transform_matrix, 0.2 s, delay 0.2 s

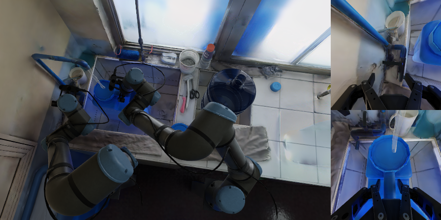R 491 302 64, 2 43 -90, 100 -3 1, 55. L 367 554 135, 21 42 -88, 10 -91 -41, 88. Camera 69 -9 1245, 29 3 -96, 11 -99 0
right matrix: 0.023 0.999 0.023 0.491 0.904 -0.030 0.425 0.302 0.426 0.011 -0.905 0.064; gripper: 0.055
left matrix: 0.972 0.103 0.213 0.367 0.004 -0.907 0.420 0.554 0.236 -0.408 -0.882 0.135; gripper: 0.088

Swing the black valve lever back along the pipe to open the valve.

right matrix: 0.022 0.999 0.024 0.489 0.904 -0.030 0.426 0.278 0.427 0.012 -0.904 0.116; gripper: 0.087
left matrix: 0.972 0.103 0.212 0.367 0.004 -0.907 0.421 0.554 0.236 -0.408 -0.882 0.135; gripper: 0.087
